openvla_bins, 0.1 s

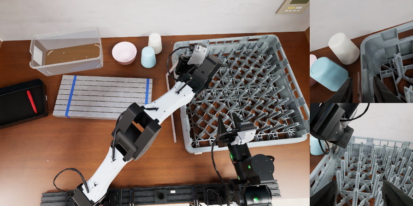R 245 51 630, -15 -88 45, 99 -17 0, 48. L 117 -188 773, -23 -67 70, 92 8 38, 22. Camera 795, 0 -37 -93

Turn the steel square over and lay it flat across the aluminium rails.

128 128 128 128 128 128 132 128 128 128 128 128 128 0
